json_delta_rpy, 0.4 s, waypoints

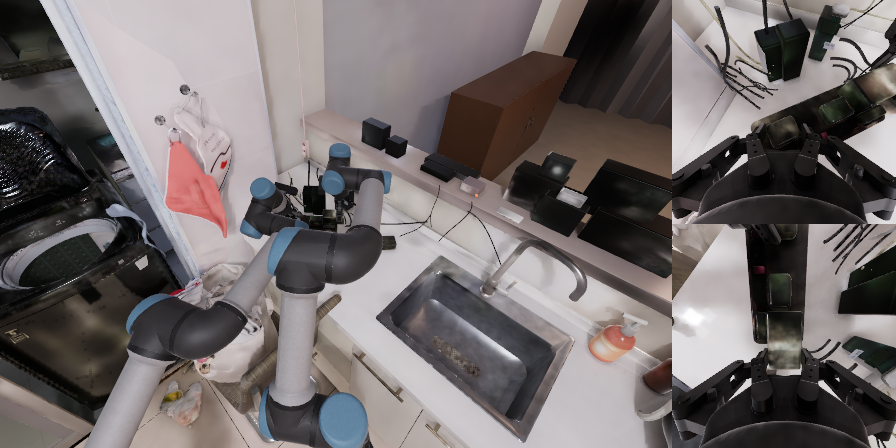R 656 -579 146, 0 0 -100, 89 -46 0, 47. L 739 -404 129, 31 -40 -87, -78 -62 1, 53. Camera -185 -134 989, 65 -33 -69, -46 -89 0

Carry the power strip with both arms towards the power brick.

{"right": {"position": {"x": -157.2, "y": -21.3, "z": -5.5}, "rotation": {"roll": -0.2, "pitch": -0.1, "yaw": -8.3}, "grip": 0.08}, "left": {"position": {"x": -133.2, "y": -34.6, "z": -5.6}, "rotation": {"roll": 0.3, "pitch": -0.4, "yaw": -8.4}, "grip": 0.15}}
